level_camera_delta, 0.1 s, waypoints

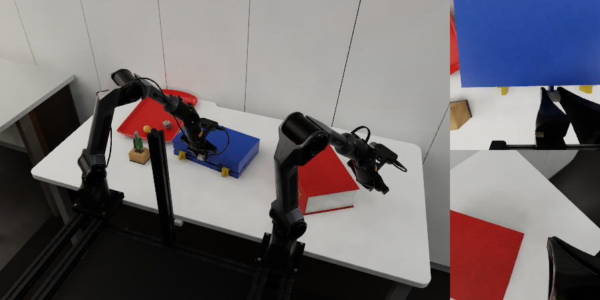R 458 837 846, 43 87 26, 51 0 -86, 0. L -79 925 1091, 13 97 23, 87 0 -49, 24. Camera 991, 0 63 77, 100 -1 0

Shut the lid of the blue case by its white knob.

R500500501500500500500 L500517496499499500490
